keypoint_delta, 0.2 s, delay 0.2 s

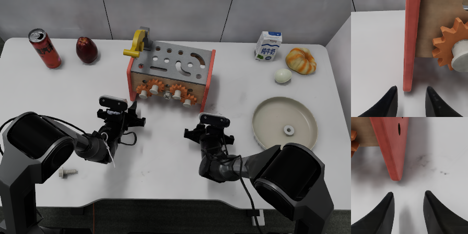R 120 812 346, 3 59 80, 99 10 -11, 27. L -123 806 407, 23 46 86, 97 -7 -22, 26. Camera 851, 2 91 41, 100 -3 0

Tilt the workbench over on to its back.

R478506510512472520521465518 L501505505488499506496492504
